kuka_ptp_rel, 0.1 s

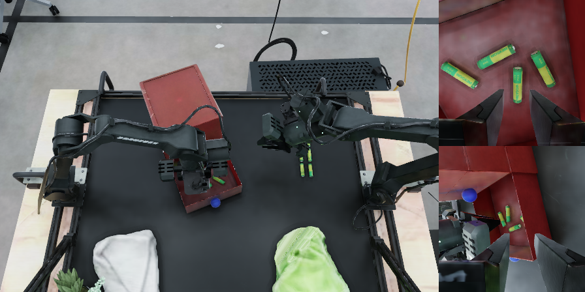R joints -26 74 43 -13 -19 72, 105 -117 158, 1 76 -65, 0 -65 -76, 21. L joints 7 116 85 -56 -1 92, 47 75 59, 1 -4 -100, -8 100 -4, 21. Camera -309 -5 1037, 42 1 -91, 1 -100 -1

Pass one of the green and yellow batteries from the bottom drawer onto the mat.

R: GRIP(22.1)
L: PTP_REL {A1 -0.04, A2 0.36, A3 -0.67, A4 1.02, A5 -0.06, A6 0.16}
L: GRIP(20.6)
